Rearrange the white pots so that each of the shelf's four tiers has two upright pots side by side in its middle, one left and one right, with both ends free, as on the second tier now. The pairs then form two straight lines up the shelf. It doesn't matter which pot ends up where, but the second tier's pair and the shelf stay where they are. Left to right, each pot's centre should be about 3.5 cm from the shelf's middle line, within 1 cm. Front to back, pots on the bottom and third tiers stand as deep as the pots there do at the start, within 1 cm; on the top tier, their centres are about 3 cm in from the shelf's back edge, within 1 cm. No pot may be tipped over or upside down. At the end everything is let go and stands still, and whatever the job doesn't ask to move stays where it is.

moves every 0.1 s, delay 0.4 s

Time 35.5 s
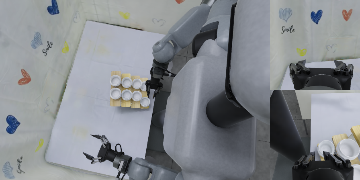C579 R523731283490583445402500518026e597641383 L440704226410528533535502594090e589680170

hold
hold
R499509493
R498518486
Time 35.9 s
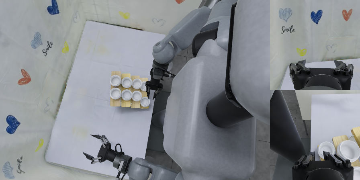C579 R523730282490582444402500518026e599645381 L440704226410528533535502594090e589680170

R499519483e511539474
R497516485e520542464
R496510486498501500487
R496508490498501500487
R499504495499500500477e507512486
R500501497500500500484e506507491
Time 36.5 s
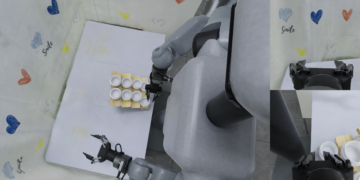C579 R524736279491583446401500517026e600653377 L440704226410528533535502594090e589680170

R499499498500500500492
R500500499499500500492
R500500499499500500492
R501497502
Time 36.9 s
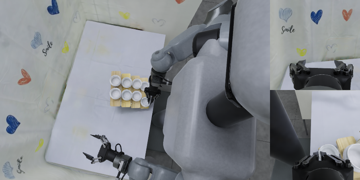C579 R522740275491583444401500517009e605662368 L440704226410528533535502594090e589680170

R502494503
R502495509e515500489
R503499512e519502484
R499500511
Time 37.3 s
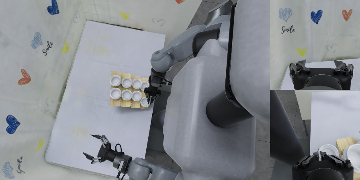C579 R522740275491582444401500517009e606662367 L440704226410528533535502594090e589680170

R500500508
R500501507e511505486
R501502506e512507483
R498501505
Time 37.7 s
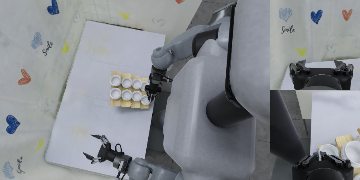C579 R523738278491582444401500516009e609662364 L440704226410528533535502594090e589680170

R499501505
R499503503
R499505500e504508488
R499503499500500500519e505509486
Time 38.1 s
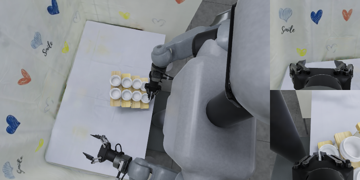C579 R523738281491582444401500517009e613663360 L440704226410528533535502594090e589680170

R497500498499501501519
R498499500500500501515
hold
hold
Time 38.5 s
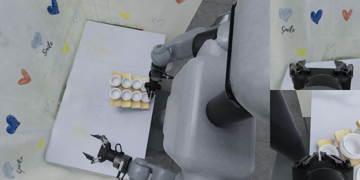C579 R523740282491583444401501517010e614664358 L440704226410528533535502594090e589680170

hold
hold
R502486510
R503471519
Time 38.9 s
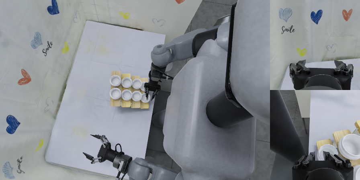C579 R522740282490582444402500517026e615665356 L440704226410528533535502594090e589680170

R503465534
R504466542e509460522
R502479539502501500540e505462522
R503491530502500499540
R503495520501500499540
R501497517501500500533e500481511
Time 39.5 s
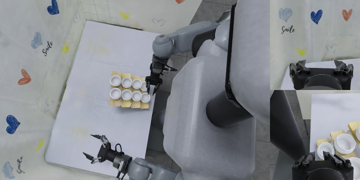C579 R523728290490581443402500517026e618658359 L440704226410528533535502594090e589680170

R501497513501500500522e498478514
R503499512501499499511
R501499508
R500499508
